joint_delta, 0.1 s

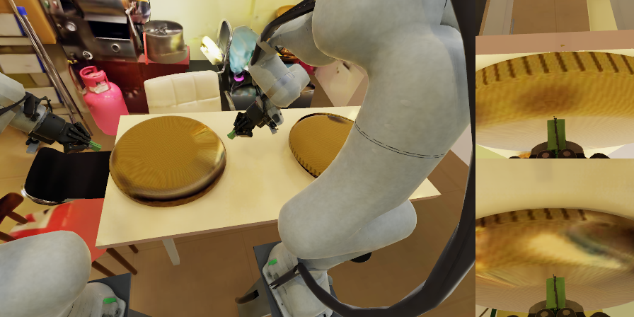R joints -2 13 -2 -135 55 129 42, 480 -190 103, -1 62 -78, -100 -2 -1, 0. L joints 10 16 7 -130 -47 122 -36, 483 294 101, -1 -62 -78, 100 -3 1, 0. Camera -107 -3 713, 60 -23 -77, -23 -97 11

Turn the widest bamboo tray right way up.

R497511501515512487506500 L505505500511490485492501
